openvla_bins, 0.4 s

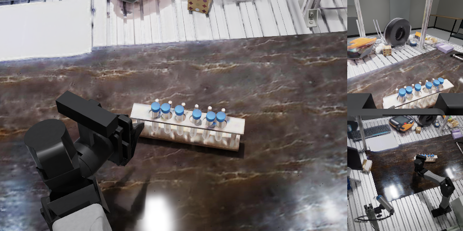R -76 16 735, 51 -62 59, 86 41 -31, 32. Camera 805, 0 -50 -86

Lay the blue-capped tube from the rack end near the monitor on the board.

123 116 145 144 143 145 114
